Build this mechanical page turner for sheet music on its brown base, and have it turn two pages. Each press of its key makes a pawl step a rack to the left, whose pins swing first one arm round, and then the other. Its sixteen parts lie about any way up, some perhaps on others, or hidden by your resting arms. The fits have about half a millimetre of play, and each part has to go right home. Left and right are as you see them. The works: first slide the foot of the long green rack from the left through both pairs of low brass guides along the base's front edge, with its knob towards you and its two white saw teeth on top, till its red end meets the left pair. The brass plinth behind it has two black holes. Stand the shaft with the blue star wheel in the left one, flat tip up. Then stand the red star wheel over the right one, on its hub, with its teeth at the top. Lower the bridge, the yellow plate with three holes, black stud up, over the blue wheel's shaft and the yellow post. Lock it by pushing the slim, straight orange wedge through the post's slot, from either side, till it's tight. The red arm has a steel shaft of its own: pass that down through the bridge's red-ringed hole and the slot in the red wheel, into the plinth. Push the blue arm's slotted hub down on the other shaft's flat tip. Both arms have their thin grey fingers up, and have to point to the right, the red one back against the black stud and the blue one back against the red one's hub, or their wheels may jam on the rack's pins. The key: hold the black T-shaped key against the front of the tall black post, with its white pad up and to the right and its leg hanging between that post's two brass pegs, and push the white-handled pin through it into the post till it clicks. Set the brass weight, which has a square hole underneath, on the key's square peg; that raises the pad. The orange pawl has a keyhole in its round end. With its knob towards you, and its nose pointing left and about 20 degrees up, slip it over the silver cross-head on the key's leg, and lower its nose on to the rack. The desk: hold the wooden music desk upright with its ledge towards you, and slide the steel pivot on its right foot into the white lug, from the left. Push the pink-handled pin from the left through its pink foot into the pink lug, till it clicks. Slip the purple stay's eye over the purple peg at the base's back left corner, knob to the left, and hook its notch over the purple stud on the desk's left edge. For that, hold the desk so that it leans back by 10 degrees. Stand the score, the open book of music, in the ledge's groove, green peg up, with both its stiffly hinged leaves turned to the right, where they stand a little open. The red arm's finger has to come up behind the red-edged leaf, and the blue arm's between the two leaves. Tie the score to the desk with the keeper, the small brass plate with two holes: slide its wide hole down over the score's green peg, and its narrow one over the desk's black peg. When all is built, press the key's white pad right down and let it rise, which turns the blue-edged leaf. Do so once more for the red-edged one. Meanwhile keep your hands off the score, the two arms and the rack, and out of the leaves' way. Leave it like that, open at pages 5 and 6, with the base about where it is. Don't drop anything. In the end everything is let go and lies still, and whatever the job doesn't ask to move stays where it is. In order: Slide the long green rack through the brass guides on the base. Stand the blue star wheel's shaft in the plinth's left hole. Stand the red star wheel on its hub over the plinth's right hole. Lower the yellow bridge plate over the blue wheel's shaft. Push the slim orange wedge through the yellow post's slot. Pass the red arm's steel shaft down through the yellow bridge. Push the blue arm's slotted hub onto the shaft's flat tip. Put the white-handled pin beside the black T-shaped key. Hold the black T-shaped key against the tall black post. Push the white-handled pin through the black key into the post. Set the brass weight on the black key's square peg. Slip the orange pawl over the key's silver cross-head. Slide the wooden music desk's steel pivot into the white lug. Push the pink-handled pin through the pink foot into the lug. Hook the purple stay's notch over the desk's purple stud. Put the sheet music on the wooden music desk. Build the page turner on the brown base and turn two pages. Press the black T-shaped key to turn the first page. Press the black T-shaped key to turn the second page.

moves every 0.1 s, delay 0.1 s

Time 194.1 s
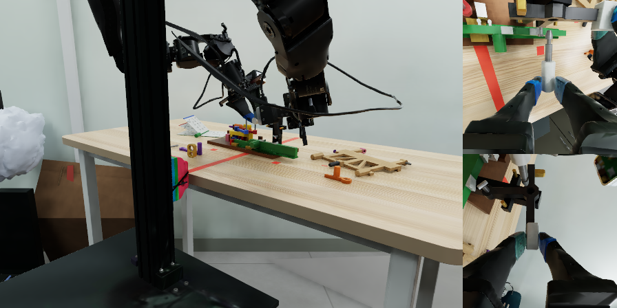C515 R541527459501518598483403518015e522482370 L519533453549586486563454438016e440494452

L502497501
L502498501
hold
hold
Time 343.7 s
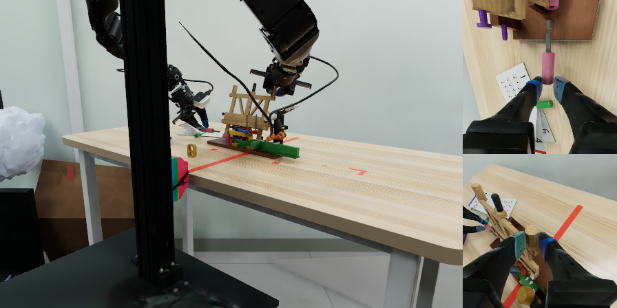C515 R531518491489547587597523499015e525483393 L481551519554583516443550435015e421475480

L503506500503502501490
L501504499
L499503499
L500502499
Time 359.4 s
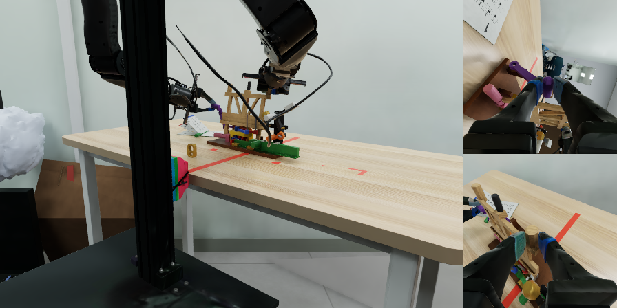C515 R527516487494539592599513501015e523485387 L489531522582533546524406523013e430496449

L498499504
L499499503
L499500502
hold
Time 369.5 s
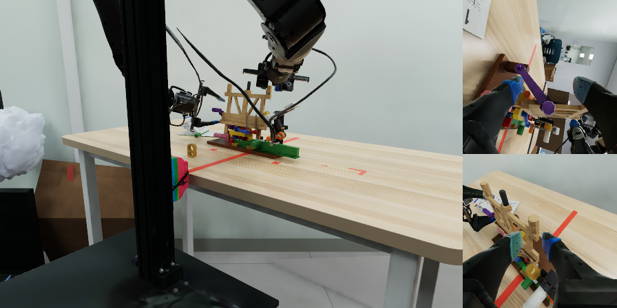C515 R527513480494538592599513502024e524483379 L496535520591527531524404515065e440491460

L506500507498504506500
L507500506499504506500
L507500506499504505500
L505500505499503504500
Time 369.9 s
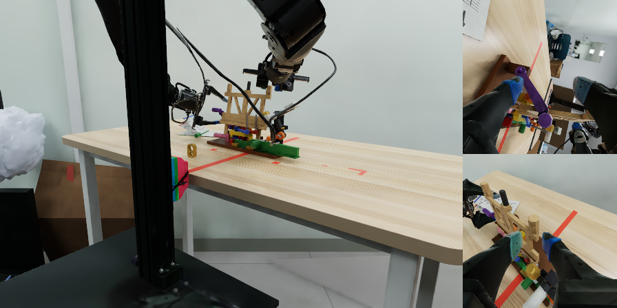C515 R527513480494538592599513502024e524483379 L499536521591534526530406516065e441489464

L502499505
L501500502
L500500502
L500500502
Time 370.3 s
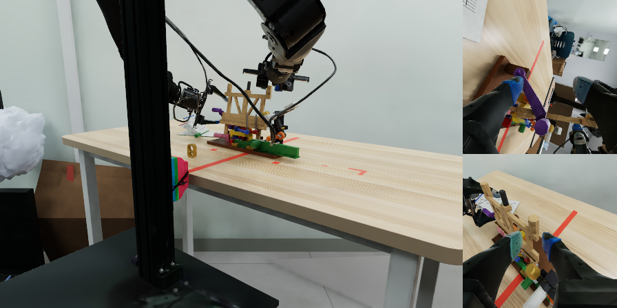C515 R527513480494538592599513502024e524483379 L500536522590536524533407517065e442487466

L500500503
L500500502
L499499502
hold
hold
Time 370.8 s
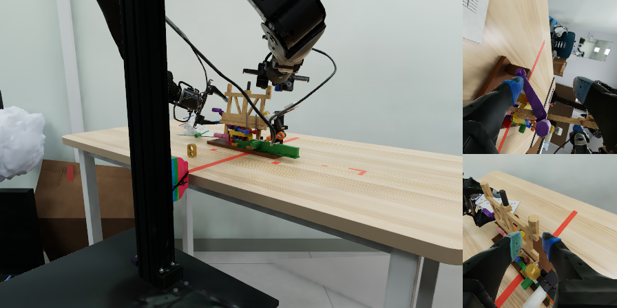C515 R527513480494538592599513502024e524483379 L500536522590537523533407517065e442487466

L501501498
L503502496
L504501497
L504503494500500501500
L504502494
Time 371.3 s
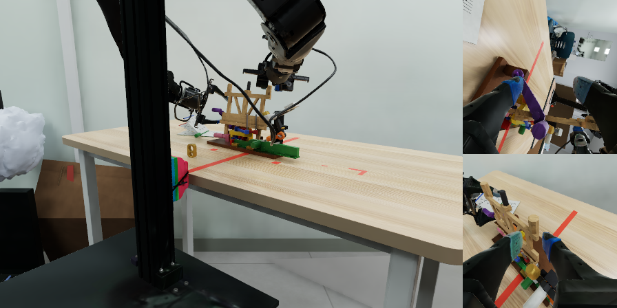C515 R527513480494538592599513502024e524483379 L501536522590536524533407516065e442488466

L505502493
L504502495
L503502495
L504502494
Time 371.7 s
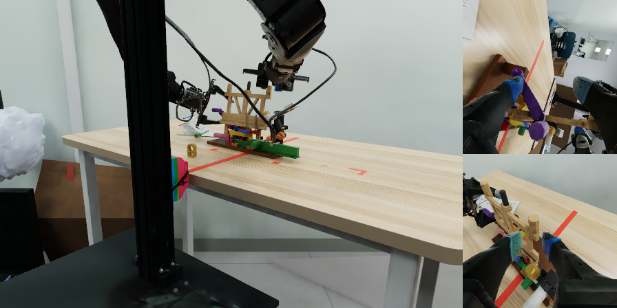C515 R527513480494538592599513502024e524483379 L502536521590537525534407515065e443489464

L503502495
L502502495
L502502495
L502502495
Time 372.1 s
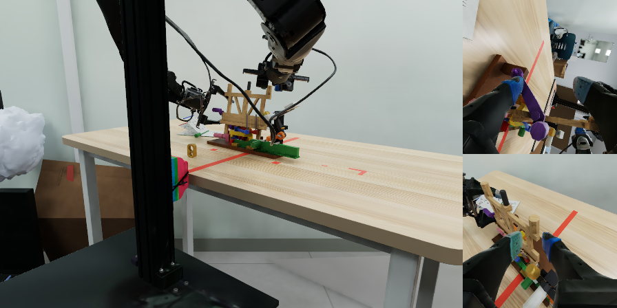C515 R527513480494538592599513502024e524483379 L502536521589537526534407515065e443489463

L502502495
L502502495
L502502496
L502501497
L502500498
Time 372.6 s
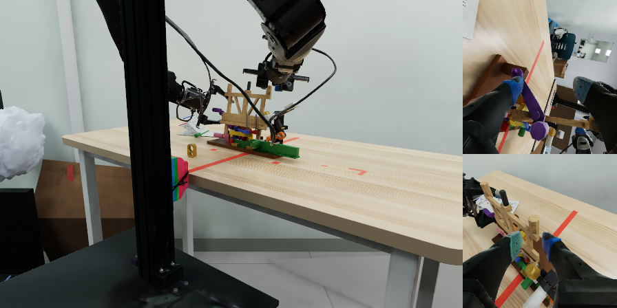C515 R527513480494538592599513502024e524483379 L502536521589537526534407515065e443489463

L502500497
L502500498
L500500500
hold
hold
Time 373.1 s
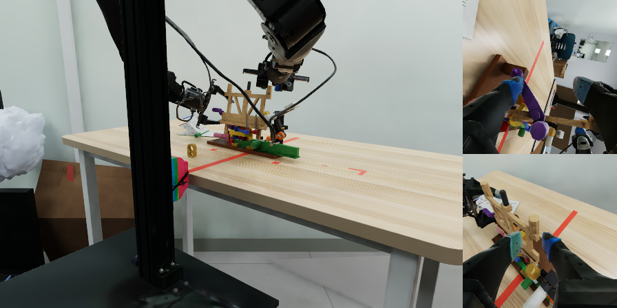C515 R527513480494538592599513502024e524483379 L502536521589537526534407515065e443489463

hold
hold
L496500503
L492500507
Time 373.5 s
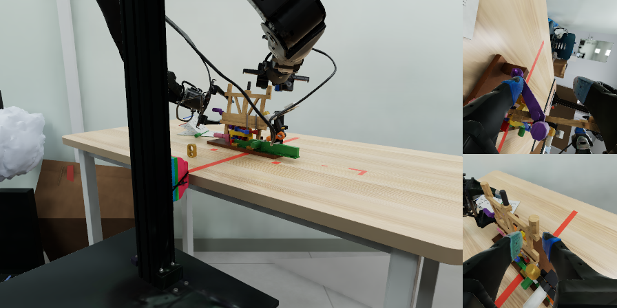C515 R527513480494538592599513502024e524483379 L502536521590537525534407515065e442489463

L478497510501499501465
L466493514502497500465
L466491517503496500478
L467496515505498505495
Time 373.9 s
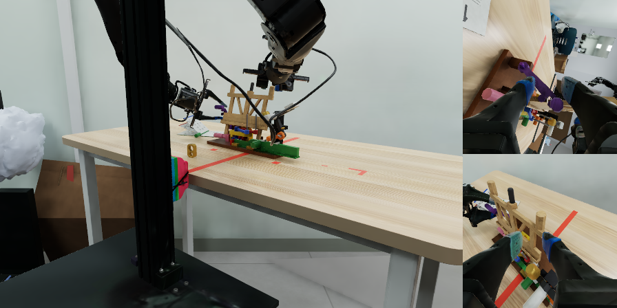C515 R527513480494538592599513502024e524483379 L494535521590537522534407516031e439490463

L469497512509501509500
L474498512512503512500
L482499511514504514500
L488497509516505513500
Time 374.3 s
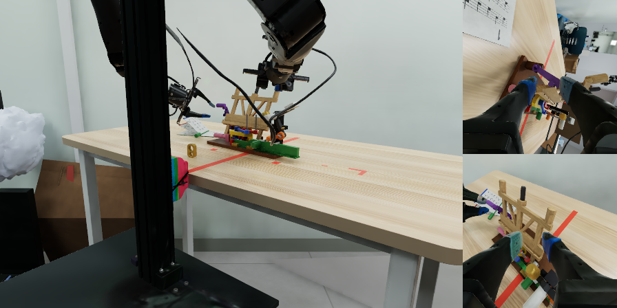C515 R527513480494538592599513502024e524483379 L487536522587546521546411505030e436491462

L489498509516505513500
L489498509517506513500
L489496510517506511500
L489496510518506511500
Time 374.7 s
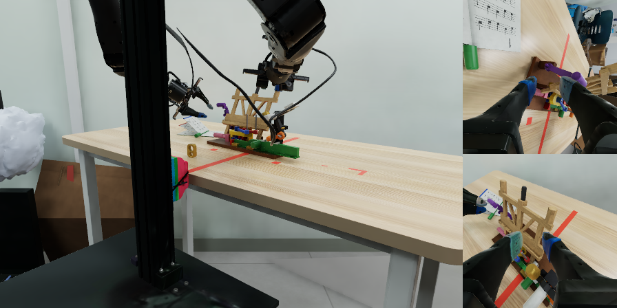C515 R527513480494538592599513502024e524483379 L484537522580557521560422483030e434492461

L489497509518506511500
L491497508518507509500
L491497508518507509500
L491497508518507509500
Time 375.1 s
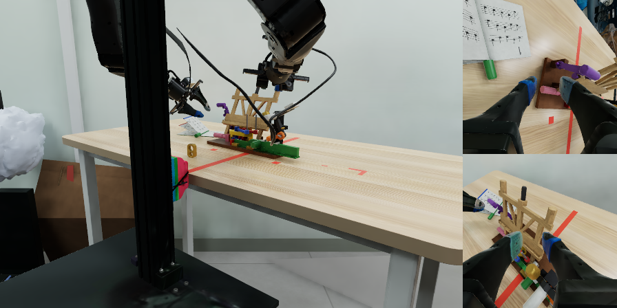C515 R527513480494538592599513502024e524483379 L481538523573564525568440458030e431493459

L492496508518508508500
L492496508518508508500
L493496507518508508500
L494495506518509507500e481498502
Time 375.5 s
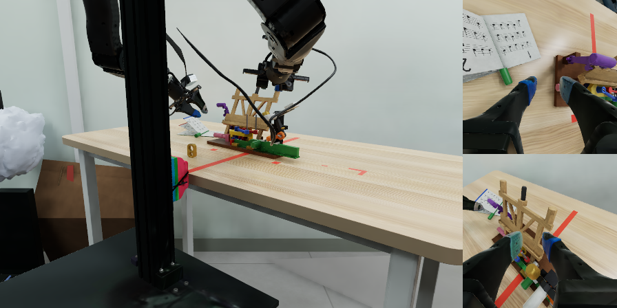C515 R527513480494538592599513502024e524483379 L479539524568567531568460438030e427493458

L494495506518510507500e479497504
L493497506517510508500
L496497505517511507500
L497496505517511507500
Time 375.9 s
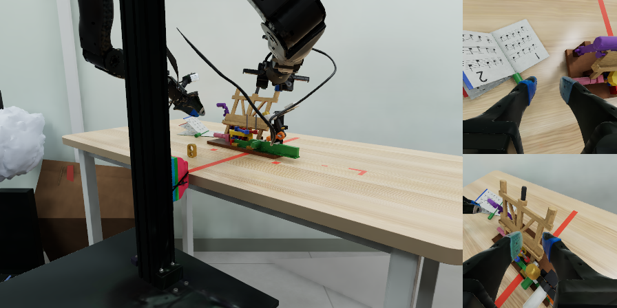C515 R527513480494538592599513502024e524483379 L477540525564568535560483422030e421492459

L497496504516511507500
L498495504516511506500e483493507
L497495504516512507500e481492508
L496497503516512508500
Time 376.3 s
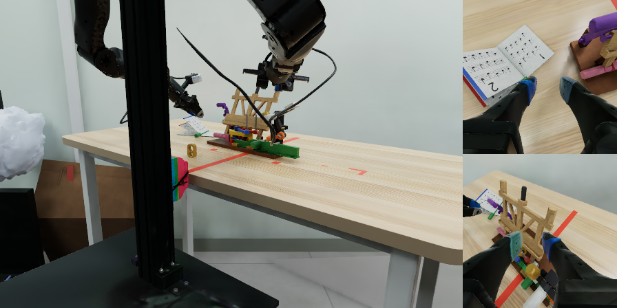C515 R527513480494538592599513502024e524483379 L476540525563568538550503413030e417491460

L499496502516512507500
L499497502515512507500
L499496503514512507500
L499496503514513507500
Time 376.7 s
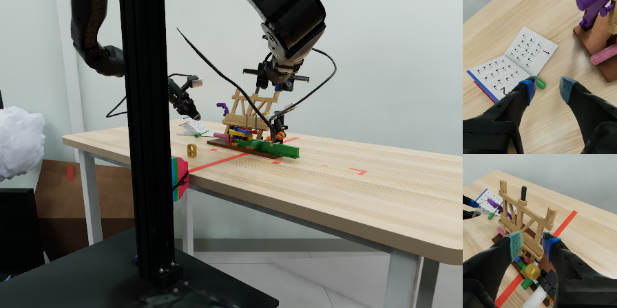C515 R527513480494538592599513502024e524483379 L474542525560569541532526409030e413489462

L500495503514513507500e490490510
L501496503514513508500e491490510
L502494504514513508500
L503493503513513507500
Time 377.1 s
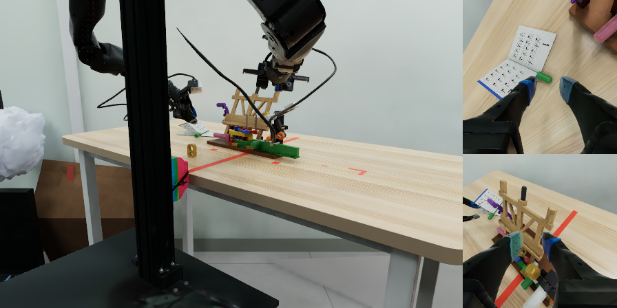C515 R527513480494538592599513502024e524483379 L472544525557570543511545412030e410486464

L502494503513514508500
L503495503513514508500
L503494503512513508500
L503495502511513509500
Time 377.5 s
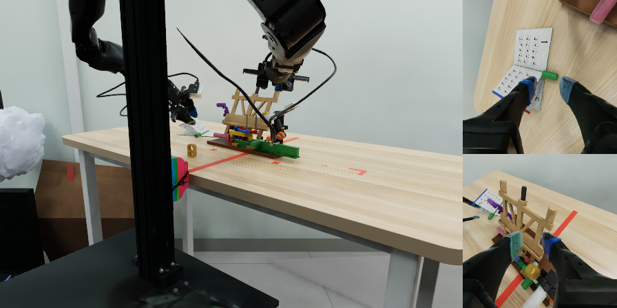C515 R527513480494538592599513502024e524483379 L471544526553571545486560422030e409484467

L503495502511514509500
L504495502511514509500
L503496502511514510500
L504496501510514510500
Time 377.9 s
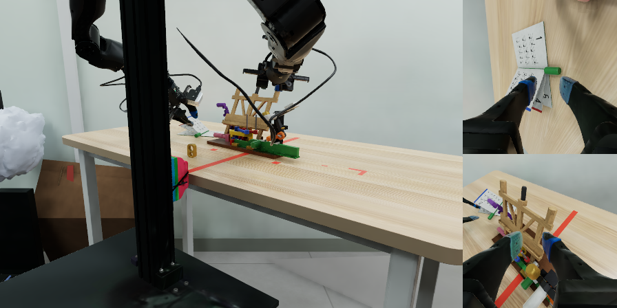C515 R527513480494538592599513502024e524483379 L471545526550573547465566434030e409483469

L504496501509514510500
L503496501509513510500
L502497501509513511500
L502498500508514512500
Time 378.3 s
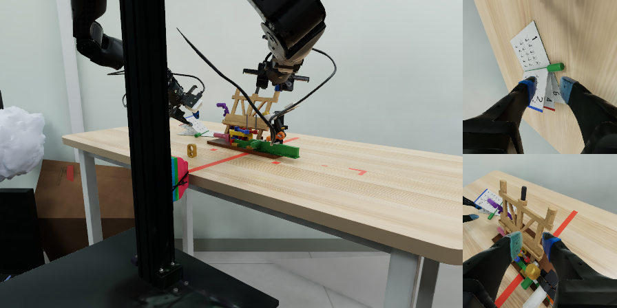C515 R527513480494538592599513502024e524483379 L471545527545575548443566451030e410481471

L502498501508513512500
L502498501507513512500
L502499500507513512500
L502498501507513513500
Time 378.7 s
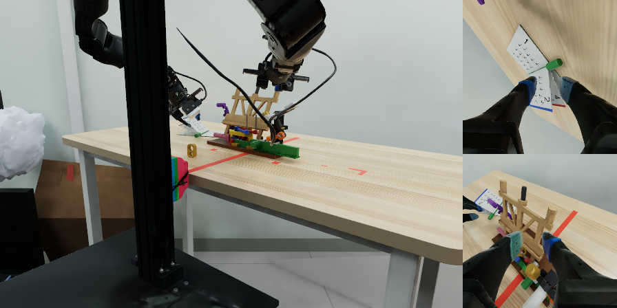C515 R528513480494538592599513502024e524483379 L471546527539577550424558470030e412480473

L501499500506513513500
L502499500505513513500
L502501500504512514500
L502501500504512514500
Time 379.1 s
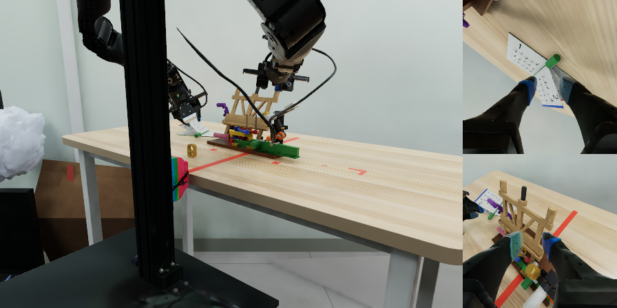C515 R528513480494538592599513502024e524483379 L470547528532579552410543490030e414478476

L502501499504513513500
L501501499504512514500
L500502500504512515500
L502502499503512514500
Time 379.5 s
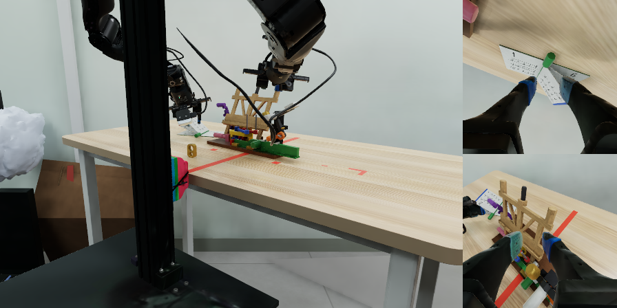C515 R528513480494538592599513502024e524483379 L471548528524581553403523509030e418476478

L499502500502512515500
L500504501501507510500
L501505503500502504500
L500507502498501502500
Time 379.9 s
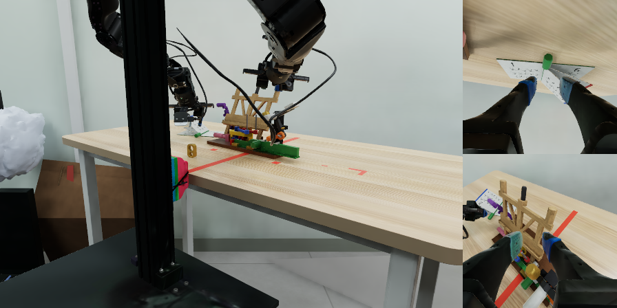C515 R528513480494538592599513502024e524483379 L471549529517582554403506522030e422475480

L499506503
L500504502499501501500
L500502500
hold
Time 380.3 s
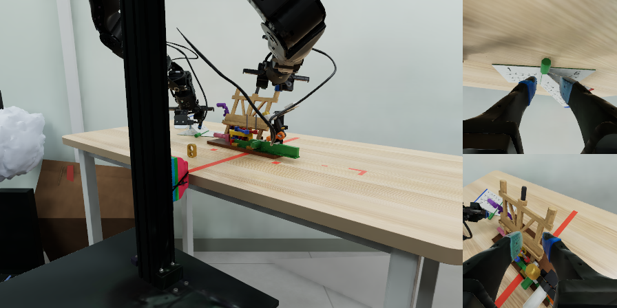C515 R528513480494538592599513502024e524483379 L471551530516582554403504523030e424476480

hold
hold
hold
hold
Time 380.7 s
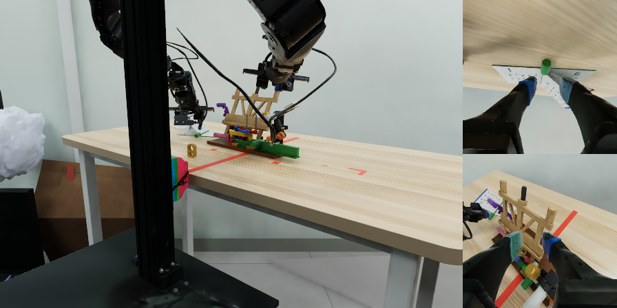C515 R528513480494538592599513502024e524483379 L471552530516583554403504523030e425476480

hold
hold
R509503509494500506507 L498496499498496493500
R519505517489500511507 L498492497497493486500
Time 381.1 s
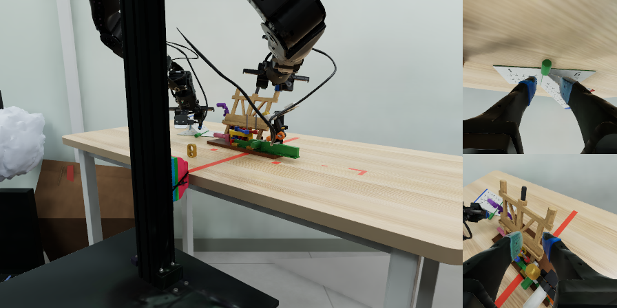C515 R528515480493541591599515501025e525483381 L471551530517583553403506523030e423476480

R522501523489501512500 L498488493496492484500
R517501521489501512500 L500487487495492484500
R509501513494500507500 L504482486495492483500
R504498506 L505481485495492483500
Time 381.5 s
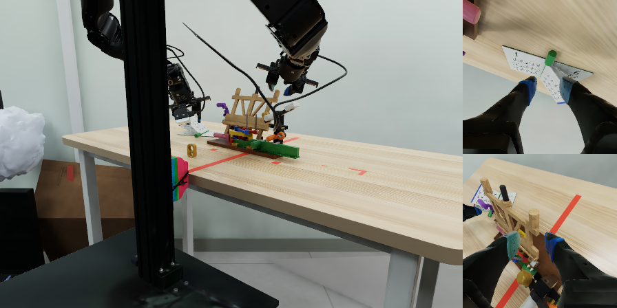C515 R535516487486553583595530497030e527481391 L471545527529581552405528511030e415475479

L507479484496493483500
R498499501 L508479484496493483500
R498499501 L509480485495492483500
R498499501 L510481486495492483500
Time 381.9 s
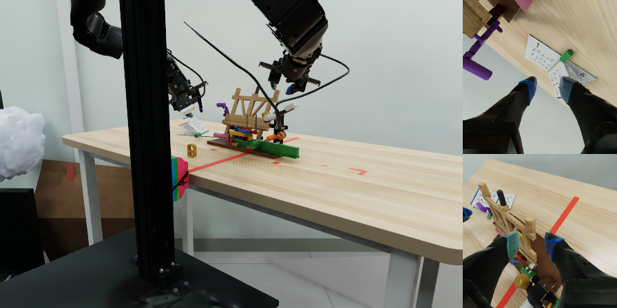C515 R536516487486554583595530497030e528481393 L474537522543575551414551498030e407474476

R498499501 L512484488496492483500
R498500501 L512487489496492483500
L513490491495492484500
L514493492495492484500e500506495
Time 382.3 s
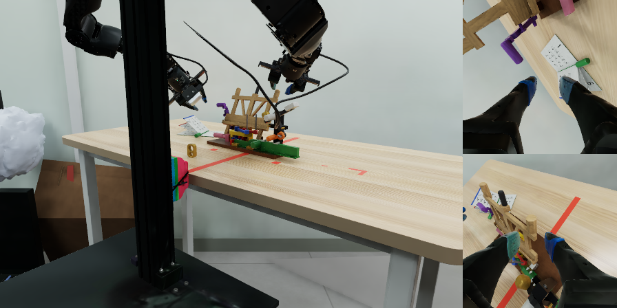C515 R535516488485553583595531497030e527481393 L479529518555564553432571485030e404476473

L509497495497495490500
L507499496497496491500
L508500496496495489500
L507502496496495490500
